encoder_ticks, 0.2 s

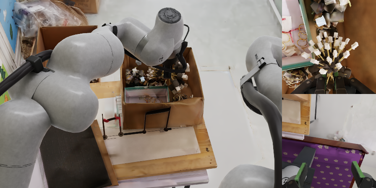R joints -20 -27 -5 -145 -1 118 -40, 360 -440 292, 1 3 -100, 30 -95 -2, 85. L joints -24 46 -14 -80 17 132 -129, 638 -159 112, 16 -5 -99, 99 -6 16, 11. Camera -183 -49 1120, 58 -1 -81, -1 -100 0
1821,1739,1991,400,2040,3387,1596,85,1773,2567,1889,1136,2247,3555,580,11

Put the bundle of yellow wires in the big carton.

1821,1739,1991,400,2040,3387,1596,85,1760,2593,1903,1147,2260,3588,551,0
